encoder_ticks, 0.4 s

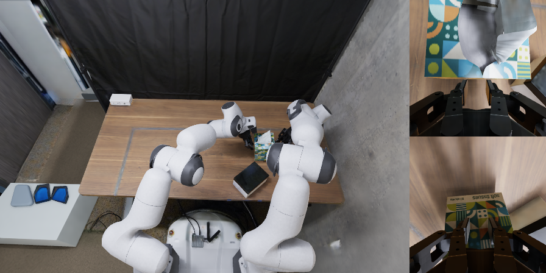R joints -8 36 -20 -95 39 104 6, 589 -402 116, -8 52 -85, -99 6 13, 28. L joints -23 52 -15 -75 -24 130 29, 592 -255 98, -17 -48 -86, -98 6 16, 28. Camera -128 -2 1236, 56 1 -83, 2 -100 0
1956,2462,1826,970,2487,3236,2120,28,1785,2635,1875,1195,1778,3526,2374,28

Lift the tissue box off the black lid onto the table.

1967,2472,1848,941,2515,3269,2114,28,1767,2646,1876,1222,1785,3540,2359,28
